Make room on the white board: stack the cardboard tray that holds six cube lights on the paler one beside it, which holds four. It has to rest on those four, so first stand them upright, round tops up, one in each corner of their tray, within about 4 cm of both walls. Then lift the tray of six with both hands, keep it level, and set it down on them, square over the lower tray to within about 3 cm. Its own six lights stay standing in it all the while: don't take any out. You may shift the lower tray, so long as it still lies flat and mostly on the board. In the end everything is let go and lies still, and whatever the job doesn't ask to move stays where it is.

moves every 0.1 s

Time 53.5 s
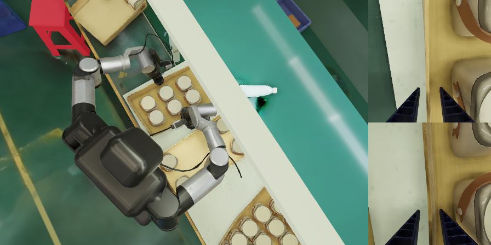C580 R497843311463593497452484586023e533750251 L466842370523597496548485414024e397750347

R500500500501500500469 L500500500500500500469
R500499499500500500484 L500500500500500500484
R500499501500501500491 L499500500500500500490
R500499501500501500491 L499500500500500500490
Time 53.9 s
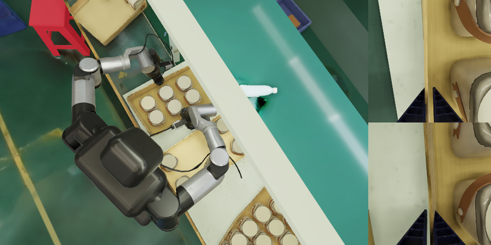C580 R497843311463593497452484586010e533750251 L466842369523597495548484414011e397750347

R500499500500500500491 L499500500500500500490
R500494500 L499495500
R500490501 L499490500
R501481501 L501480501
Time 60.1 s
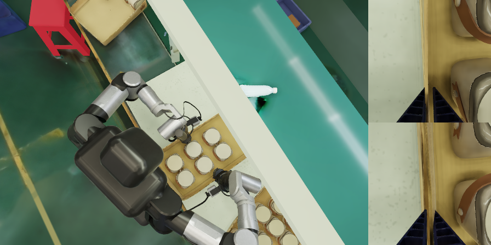C580 R538824230464593493445485582010e548717180 L503823286524597497555484418011e441755334

R500500500 L500500500
R500500500 L500500500
R500500500
hold
R500500500500500500520 L500501500500500500520
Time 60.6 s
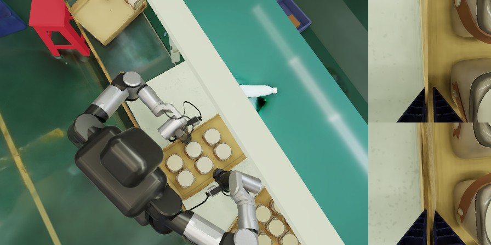C580 R539824230464593494445484582010e548717180 L503823286523597497555484418011e441755334

R500500500500500500520 L500501500500500500520
R500500501500500500514 L499502500500500500514
R500499503 L497503499
R500499503 L497503499
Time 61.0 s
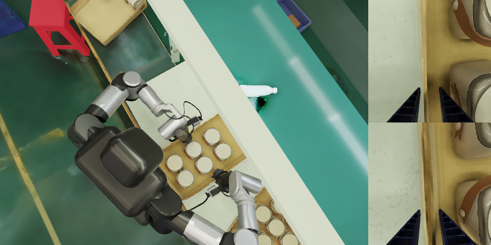C580 R539824229464593493445485582028e548717180 L503823286524597497555484418030e442754334

R500500502 L497502500
L498502500
R502478499 L497479503
R504455495 L496456506
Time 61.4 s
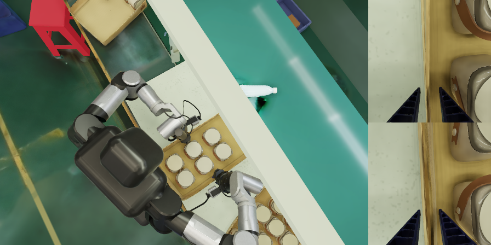C580 R539818229463593493446485583028e546714178 L501818286523597497556484418030e441752335

R509447491 L497444512
R509448488 L493445515
R506470493 L497468510e497474510
R503492499 L502490503e500486504
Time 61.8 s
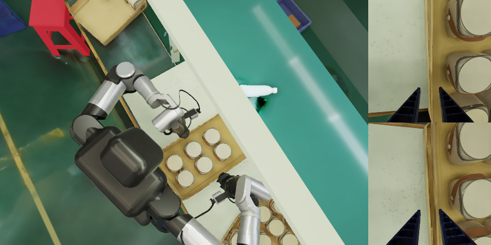C580 R542802225464593493446485583028e541706172 L500801290524597497556484418030e441742339

hold
hold
hold
hold
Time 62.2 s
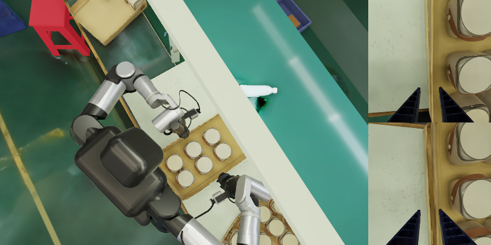C580 R542802225464593493445485582028e541706172 L500801290524597497555484418030e441741339

hold
hold
hold
hold
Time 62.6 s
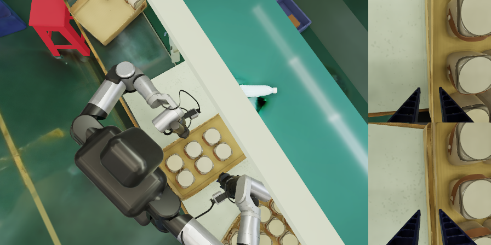C580 R542802225464593493445485582028e541706172 L500801290524597497555484418030e441741339

hold
hold
hold
hold
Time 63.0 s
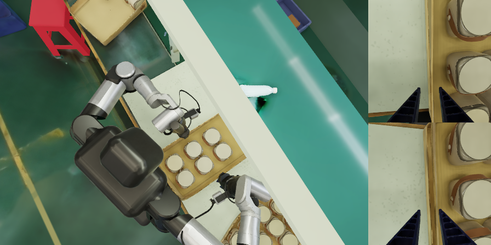C580 R542802225464593493445485582028e541706172 L500801290524597497555484418030e441741339

done
